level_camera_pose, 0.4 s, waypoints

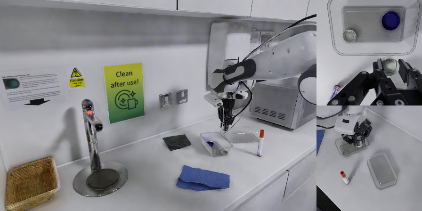R 332 428 917, 0 100 2, -18 -2 98, 31. Camera 533, -1 31 95, 100 2 0
R583607479500600502482498598031

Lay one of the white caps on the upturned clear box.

R607607493500600500481500598001
